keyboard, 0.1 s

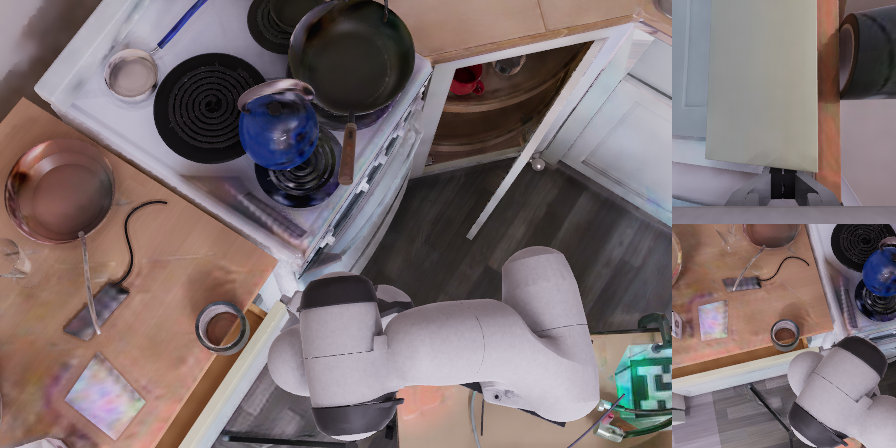R -96 1633 260, -84 21 50, -18 -98 12, 0. Camera 1569, 0 97 25, 100 0 0

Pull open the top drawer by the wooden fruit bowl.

> d7 s5 k1 l2 x1
